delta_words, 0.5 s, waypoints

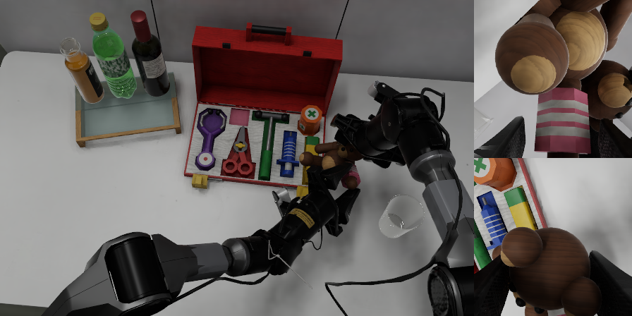R 223 795 398, -11 95 29, 86 24 -45, 54. L 207 809 336, 71 19 68, -36 -74 57, 51. Camera 954, 0 91 42, 100 0 0

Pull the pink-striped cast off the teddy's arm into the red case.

R right 0 close 41 L right 2 down 5 away 7 tipleft 1 open 1
